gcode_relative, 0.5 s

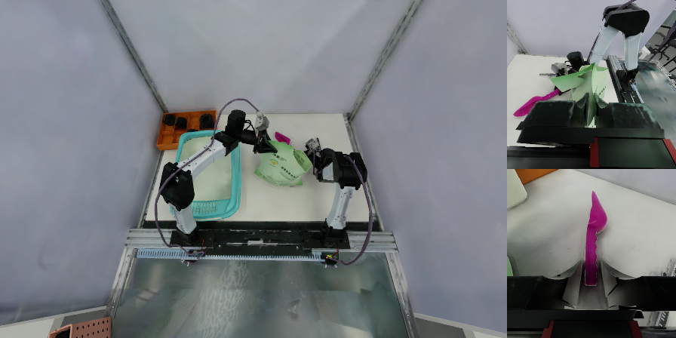R 457 -224 18, 73 64 -24, 66 -75 -1, 40. L 322 -70 278, -14 -98 -15, -98 12 15, 11. Camera -162 -7 970, 49 3 -87, 2 -100 -3

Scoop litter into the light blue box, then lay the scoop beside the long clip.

T1 G91 G1 X1.2 Y1.1 Z-0.3 A2.7 B-4.6 C-0.8 S40.0
T2 G91 G1 X0.0 Y0.0 Z0.0 A0.0 B0.0 C0.0 S0.4
